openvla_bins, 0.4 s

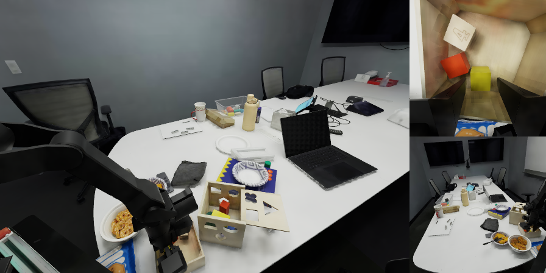R -112 343 463, 4 83 55, 51 46 -73, 46. Camera 567, -3 -85 -52

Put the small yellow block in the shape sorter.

128 128 129 129 129 128 47
